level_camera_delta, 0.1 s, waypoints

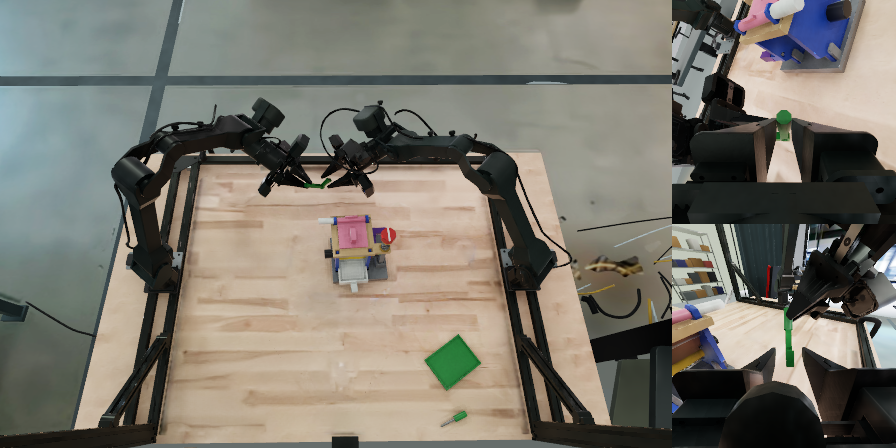R -13 915 548, -84 25 -48, -50 0 87, 30. L -68 890 524, 78 50 -37, -61 71 -35, 12. Camera 1027, 1 91 42, 100 -1 0

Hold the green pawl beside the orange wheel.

R500500501501500499470 L499499500500500500488
